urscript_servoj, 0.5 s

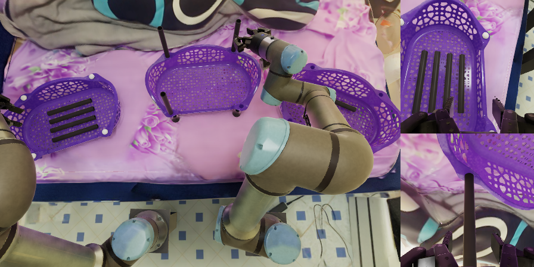R joints 75 -64 108 -182 -54 -28, 747 -125 233, 73 42 -55, -50 87 0, 56. L joints 134 -61 69 -77 -107 -65, 389 681 239, -5 -45 -89, -92 -33 22, 57. Camera 121 1 1034, 27 3 -96, 2 -100 -3
servoj([1.3147, -1.1142, 1.8770, -3.1736, -0.9507, -0.4821]) # right
rq_move(92) # right
servoj([2.3364, -1.0686, 1.2009, -1.3435, -1.8666, -1.1339]) # left
rq_move(90) # left

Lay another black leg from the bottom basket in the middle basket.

servoj([1.3510, -1.0305, 1.8040, -3.2011, -0.9779, -0.4525]) # right
rq_move(145) # right
rq_move(91) # left
